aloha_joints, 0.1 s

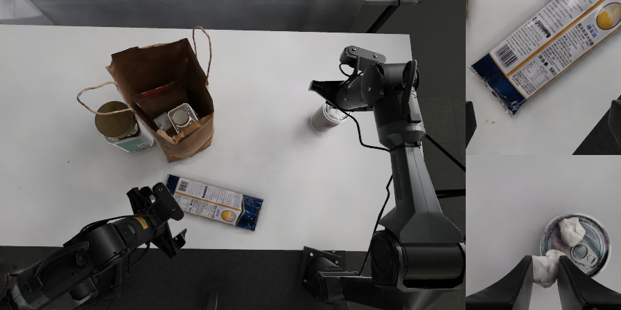R joints 16 109 -95 -3 67 18, 432 -298 171, 25 -3 -97, -29 -96 -4, 19. L joints -56 71 -48 2 54 -2, 156 94 138, 16 -23 -96, -80 -61 1, 99. Camera 194 -42 747, 17 -2 -99, 1 -100 2
[-0.975, 1.231, -0.831, 0.033, 0.944, -0.033, 0.99, 0.282, 1.902, -1.653, -0.048, 1.176, 0.309, 0.19]

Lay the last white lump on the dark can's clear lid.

[-0.975, 1.231, -0.831, 0.033, 0.944, -0.033, 1.00, 0.214, 1.860, -1.604, -0.030, 1.156, 0.095, 0.14]
